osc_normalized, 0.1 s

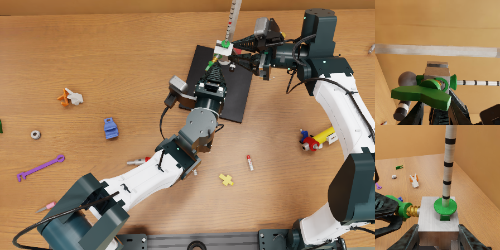R 430 -80 283, 27 93 -23, 96 -28 2, 35. L 389 -38 273, 96 -27 0, 0 2 100, 23. Camera 34 43 928, 32 -1 -95, -3 -100 0

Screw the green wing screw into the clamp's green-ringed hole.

[0.000, 0.000, 0.000, 0.000, 0.000, 0.000, 1.00, -0.002, -0.002, -0.001, 0.002, 0.000, 0.006, 0.49]
